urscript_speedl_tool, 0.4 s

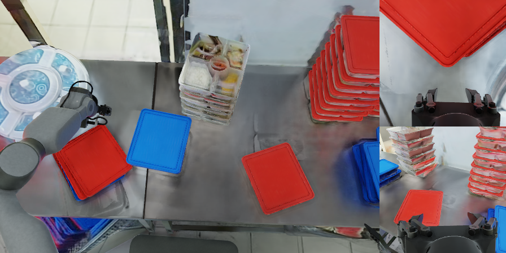R 536 963 144, -36 57 74, 90 0 44, 89. L -356 1210 604, 4 94 35, -99 0 13, 59. Camera 1261, 0 91 41, 100 0 0

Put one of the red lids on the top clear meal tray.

speedl(in_tool([0.000, 0.000, 0.000, 0.00, 0.00, 0.00]), a=5) # right
rq_move(0) # right
speedl(in_tool([0.009, 0.000, 0.006, 0.00, 0.03, 0.01]), a=5) # left
rq_move(88) # left
